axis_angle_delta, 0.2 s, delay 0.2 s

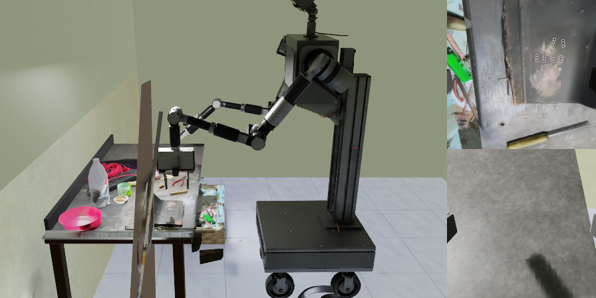R 716 -412 73, 74 0 -67, 0 -100 0, 82. L 666 402 126, 0 0 -100, 100 1 0, 82. Base. Camera 504 2025 881, -2 -94 -34, -100 2 0

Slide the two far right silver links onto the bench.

right position: 0.0 0.0 0.0
left position: 0.0 0.0 0.0
base: 1.3 -0.2 -1.2
